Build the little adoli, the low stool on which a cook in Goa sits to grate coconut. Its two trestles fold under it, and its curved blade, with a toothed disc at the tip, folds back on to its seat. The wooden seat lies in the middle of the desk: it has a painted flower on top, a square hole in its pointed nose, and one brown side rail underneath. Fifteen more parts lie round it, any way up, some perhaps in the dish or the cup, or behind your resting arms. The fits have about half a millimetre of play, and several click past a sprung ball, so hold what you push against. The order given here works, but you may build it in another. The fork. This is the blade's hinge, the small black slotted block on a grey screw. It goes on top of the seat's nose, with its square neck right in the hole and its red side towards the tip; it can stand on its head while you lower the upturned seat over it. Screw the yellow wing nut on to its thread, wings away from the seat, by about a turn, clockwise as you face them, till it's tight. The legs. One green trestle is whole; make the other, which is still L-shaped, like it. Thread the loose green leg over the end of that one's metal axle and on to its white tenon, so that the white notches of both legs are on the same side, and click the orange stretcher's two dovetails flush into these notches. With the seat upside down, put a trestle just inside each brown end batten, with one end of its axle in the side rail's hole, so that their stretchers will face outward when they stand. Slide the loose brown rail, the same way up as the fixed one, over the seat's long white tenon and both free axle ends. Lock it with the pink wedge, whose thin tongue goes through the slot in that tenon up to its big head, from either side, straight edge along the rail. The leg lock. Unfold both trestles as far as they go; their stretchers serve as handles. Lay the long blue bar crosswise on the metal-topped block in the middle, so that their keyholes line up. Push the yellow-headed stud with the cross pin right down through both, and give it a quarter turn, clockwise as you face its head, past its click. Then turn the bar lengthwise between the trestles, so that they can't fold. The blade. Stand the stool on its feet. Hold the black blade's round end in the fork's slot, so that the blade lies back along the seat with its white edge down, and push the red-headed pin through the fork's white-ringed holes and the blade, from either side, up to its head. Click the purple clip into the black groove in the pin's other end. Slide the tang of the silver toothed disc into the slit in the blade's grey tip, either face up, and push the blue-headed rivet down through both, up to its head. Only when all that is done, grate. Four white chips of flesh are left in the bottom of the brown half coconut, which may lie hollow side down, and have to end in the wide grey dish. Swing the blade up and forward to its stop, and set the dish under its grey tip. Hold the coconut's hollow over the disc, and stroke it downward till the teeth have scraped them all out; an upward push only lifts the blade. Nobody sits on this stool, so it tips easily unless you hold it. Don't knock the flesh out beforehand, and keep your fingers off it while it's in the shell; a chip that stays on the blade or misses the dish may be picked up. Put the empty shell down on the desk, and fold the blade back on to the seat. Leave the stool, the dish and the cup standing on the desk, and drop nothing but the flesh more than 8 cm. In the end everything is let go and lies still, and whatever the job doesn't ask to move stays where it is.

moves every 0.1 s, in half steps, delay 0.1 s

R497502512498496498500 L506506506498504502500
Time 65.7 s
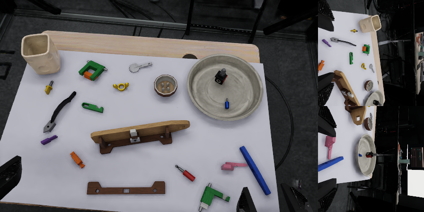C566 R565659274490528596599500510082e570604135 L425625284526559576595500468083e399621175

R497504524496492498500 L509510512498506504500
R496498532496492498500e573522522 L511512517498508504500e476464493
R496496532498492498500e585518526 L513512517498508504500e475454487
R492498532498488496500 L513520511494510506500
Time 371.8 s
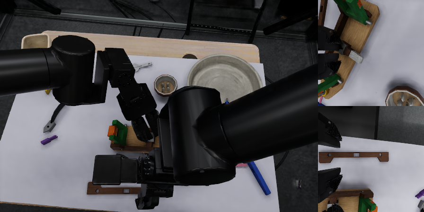C566 R490665269470595501499498600043e565542272 L498669302526592471590488542005e414575280

R496528502500502496500e511562529 L494512498
R494522498 L494512498
R492516500 L494512498
R496514504502500498500e503540514 L494512498
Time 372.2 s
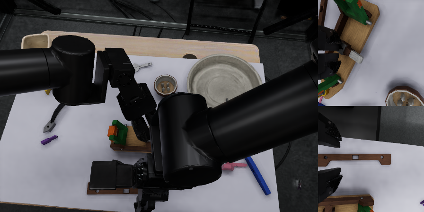C566 R488670267472596501499499600043e565551276 L498669302526592471590488542005e414575280

R498516504e507548516 L494512498
R494514502500502498500 L494512498
R496514502 L494512498
R498508506e504526508 L494512498
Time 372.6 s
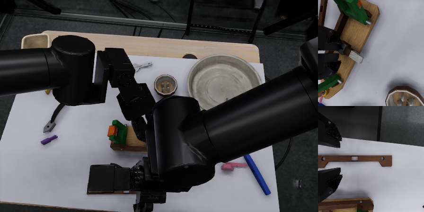C566 R488672267473596501498499600043e565556278 L498669302526592471590488542005e414575280

R500504506e508524506 L494512498
R498502506 L494512498
R500502508 L494512498
R502502508 L494512498
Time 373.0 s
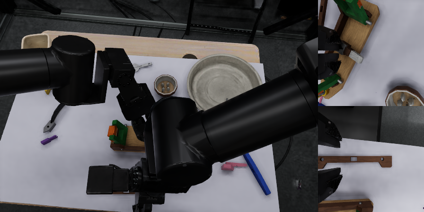C566 R488673266473596501498499600043e565559279 L498669302526592471590488542005e414575280

R502502508 L494512498
R502502508 L494512498
R502502508 L494512498
R502502508 L494512498
R502500506 L494512498
R502500504 L494512498
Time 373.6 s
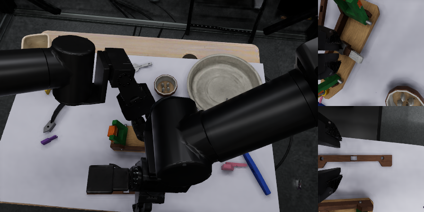C566 R488673267473596501499498600043e565559279 L498669302526592471590488542005e414575280

L494512498
L494512498
R498514504500500500491 L494512498
R496524504500500498490 L494512498
R496528498500500498492 L494512498
R496520498e508550508 L494512498
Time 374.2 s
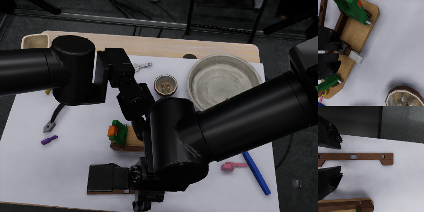C566 R487677268474597502499498600035e565563280 L498669302526592471590488542005e414575280

R498516498e516556509 L494512498
R492514494 L494512498
R490514498 L494512498
R494514500 L494512498
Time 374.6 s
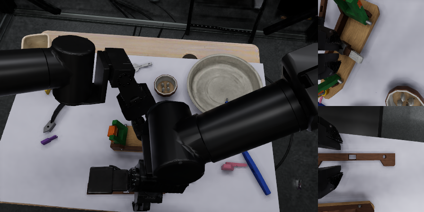C566 R487680268474597502499497600034e566569281 L498669302526592471590488542005e414575280

R496516498e506540502 L494512498
R498510498e508536502 L494512498
R496502496 L494512498
R496498500 L494512498
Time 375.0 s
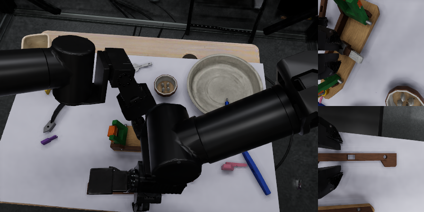C566 R486682268474597502499498600034e566574281 L498669302526592471590488542005e414575280

L494512498
L494512498
L494512498
L494512498
L494512498
R498500500500500500467 L494512498
R498500500500500500467 L494512498
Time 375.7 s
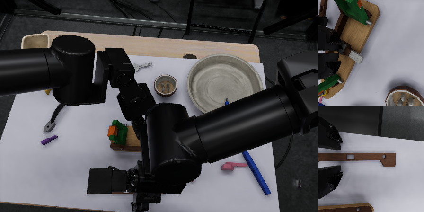C566 R486682268474597502499498600030e566574281 L498669302526592471590488542005e414575280

R500500498500500500475 L494512498
R502500500500500500484 L494512498
R502502500500500500484 L494512498
R502502500500500500484 L494512498
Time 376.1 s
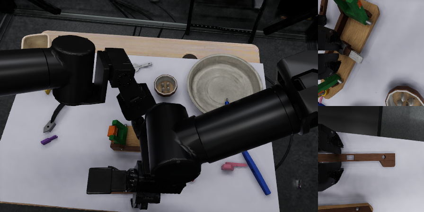C566 R486682268474597502499498600017e566575281 L498669302526592471590488542005e414575280

L494512498
L494512498
L494512498
L494512498
L494512498
L494512498
L494512498
L494512498
L494506498
L494500498
L494494498
Re508524500 L494488500
Re510528501 L496488502
L498490502
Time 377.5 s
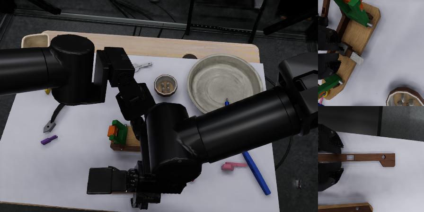C566 R486682268474596502499497600017e567576281 L497668302525592471590489542005e414574280

R502490500 L494490510
R504478504502498500490 L489488517
R502468506e514500499 L485486523
R500466506504498502490e514504499 L485486523
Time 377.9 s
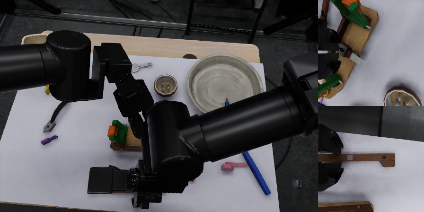C566 R487679269474597503498497600017e568577281 L495667303525592470590489542005e413574280

R498466502504498502490 L485486525
R500466502 L487486523
R500466508504498502490 L487486523
R500474508e510498499 L489490519
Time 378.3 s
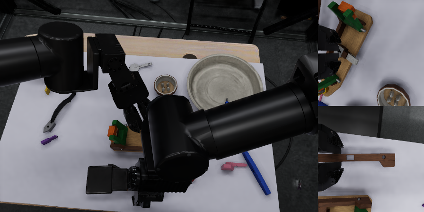C566 R487673270473596505497494600017e571575281 L492664308525592470590489542005e413573280

R502474506504496500490e510500499 L487490519
R502472506504496502490 L485490519
R502468508506496502490 L485488523
R503468510506496502490 L485488523
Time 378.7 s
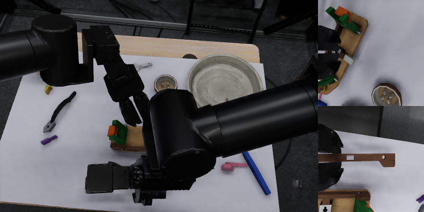C566 R488668271473596507495492600017e573574280 L490662311525592471590489542005e413573280

R503468510506496502490 L485490523
R503468510506496502490 L485490521
R501468510508496502490 L487490521
R501472510506496502490e510496499 L491490518
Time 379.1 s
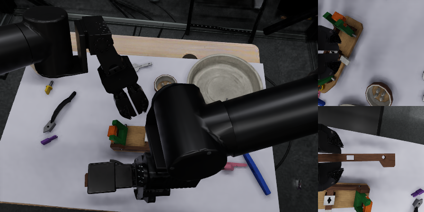C566 R489663273471595510493488599017e575571280 L486660316525592471590489542005e413574280

R505474510506496502490e512498497 L496496510
R503474510508496502490
R505472512508494502490
R505470516510494502490
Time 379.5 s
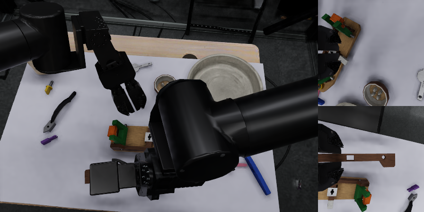C566 R490657275469594514489482598017e578569279 L485660318525592471590489542005e413574280

R507470516510494502490
R505470512510494502490
R503476510506496502490
R505480514508494504490
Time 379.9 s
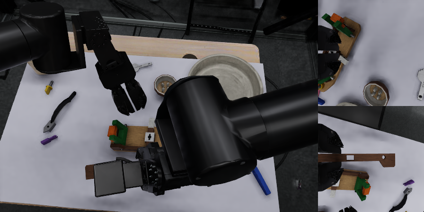C566 R492653278468593518487477596017e581566278 L485660318525592471590489542005e413574280

R509480520512494505490
R511480517512492503490
R509478516512492503490
R509478518514492505490 Le504490502
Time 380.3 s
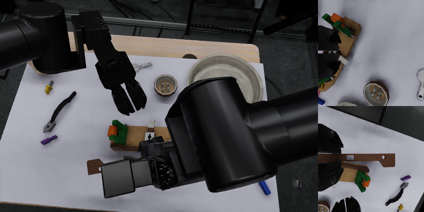C566 R493650282464591523483470594017e586566276 L485659318525592471590489542005e414574280

R511484521514490505490 Le506490502
R513490521514490505490
R515492521516490505490
R515494519514490503490
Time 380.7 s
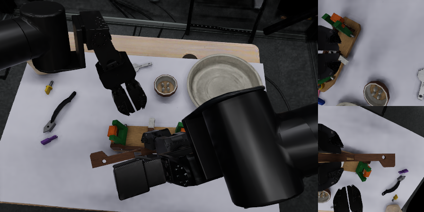C566 R496647287460586530478459588017e592565274 L485659318525592471590489542005e414573280

R510498506508494502490
R509496510508494502490
R511494521514492503490
R515496523516490503490
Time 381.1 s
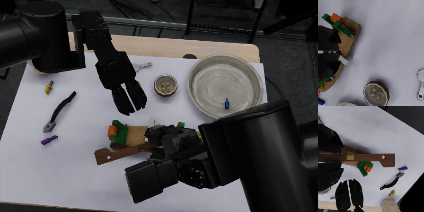C566 R498646291456583535475451583017e598566271 L485660318525592471590489542005e414573280

R515498519514490505490
R517498519512490505490
R517498519514490503490
R517498521514492503490
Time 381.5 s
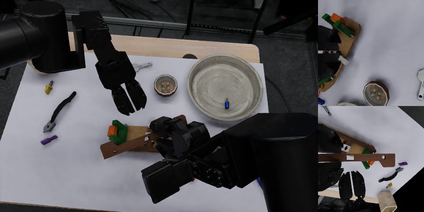C566 R501644297450576542470440574017e606566265 L485660318525592471590489542005e414573280

R515498519514490503490
R517498521514490503490
R519500521514492505490
R517500523514492505490
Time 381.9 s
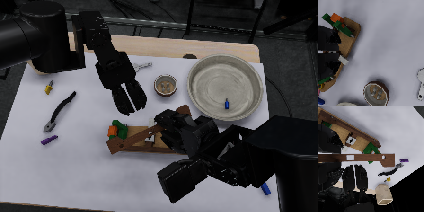C566 R503643301445570545467432566017e612565260 L485660318525592471590489542005e414573280

R517500521514492503490
R517498525514492503490
R519498527514490503490
R519498527514492503490
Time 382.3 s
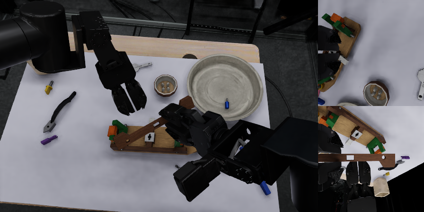C566 R506643306439563548465424555017e617566255 L485660318525592471590489542005e414573280

R519498527514492505490
R517498527514492505490e521514475
R521500529514492505490
R519502527514492505490
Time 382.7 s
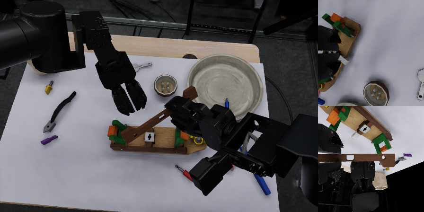C566 R508642311434555550464417544017e621567250 L485660318525592471590489542005e414573280

R519502527514494503490
R511500519508496502490
R509498516508496502490
R509496518510494502490
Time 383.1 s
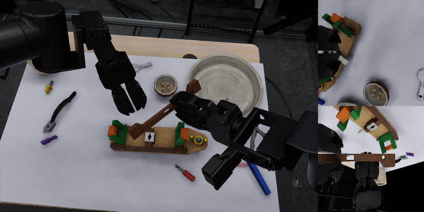C566 R511642315430550551464413535017e624569248 L485660318525592471590489542005e414573280

R513498521510494502490
R513498521510496502490
R511498519508496502490
R509498514508496502490
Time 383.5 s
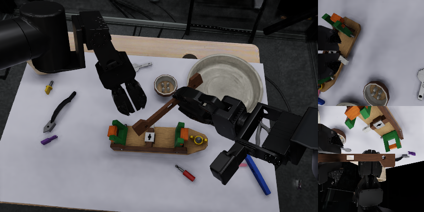C566 R513641318427545551464411527017e624570247 L485660318525592471590489542005e414573280

R507498514506498502490
R505498512504498502490
R505496510506496502490
R505496510506496502490
